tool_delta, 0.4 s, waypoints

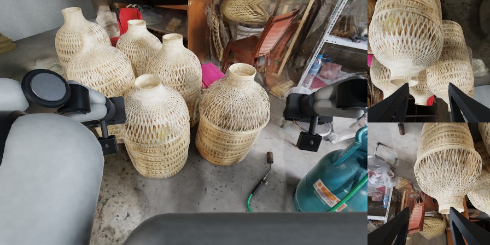R 329 371 396, 11 82 56, -98 0 20, 46. L -212 380 392, -12 82 56, -98 0 -21, 46. Base. Camera 1127, 0 71 70, 100 0 0

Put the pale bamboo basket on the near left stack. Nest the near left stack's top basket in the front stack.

R500500500500500500501 L500500500500500500499 B519493506
